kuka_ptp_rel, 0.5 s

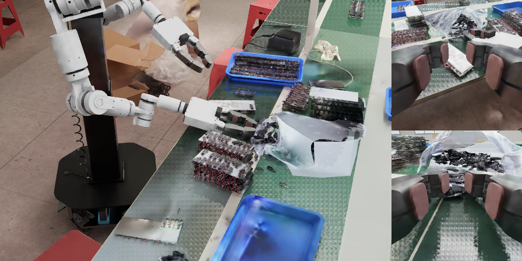R joints 103 -74 -133 -62 106 -48 -64, 649 -446 26, 92 -32 -22, -33 -94 -3, 38. L joints -80 -101 159 -111 28 56 -13, 492 -157 173, 58 -67 -46, -76 -64 -4, 44. Torso joints 349. Base. Camera 203 -2036 1131, 11 82 -56, 99 -13 0

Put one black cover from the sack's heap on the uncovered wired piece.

R: PTP_REL {A1 -1.66, A2 -0.74, A3 5.36, A4 -6.40, A5 9.98, A6 3.63, A7 -14.75}
R: GRIP(37.4)
L: GRIP(45.9)
